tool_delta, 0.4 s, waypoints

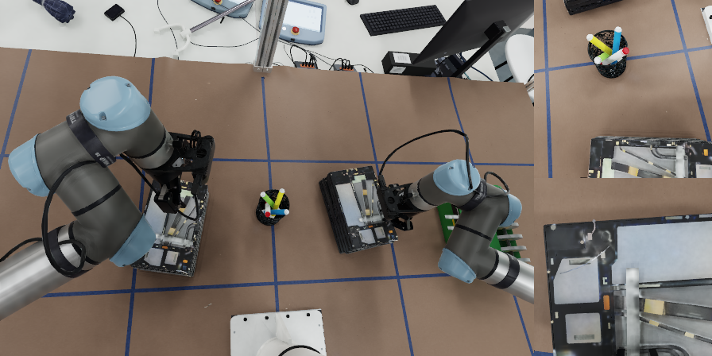R 507 863 257, 0 100 0, -18 0 98, 24. L -63 690 246, 25 97 -3, -12 0 -99, 88. Camera 980, 16 92 37, 99 -17 0

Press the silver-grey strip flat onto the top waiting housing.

R520511502500500500501 L500500500
